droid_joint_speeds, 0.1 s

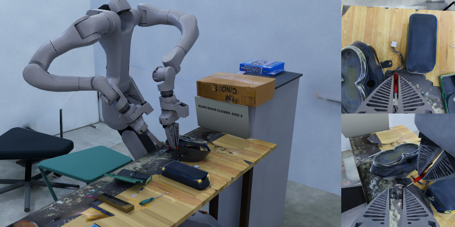R joints -143 -33 1 -151 -1 -47 21, 249 -124 94, 48 40 -78, 67 -74 4, 32. L joints -4 -8 120 -92 -169 0 62, 339 -147 106, 13 1 -99, -25 -97 -4, 9. Camera 882 -1666 849, -33 88 -34, 94 35 0

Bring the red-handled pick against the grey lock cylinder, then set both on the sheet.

[-0.10, 0.23, 0.02, 0.01, 0.02, 0.16, -0.14, 1.00, -0.11, 0.17, 0.01, -0.24, 0.13, -0.03, -0.12, 1.00]
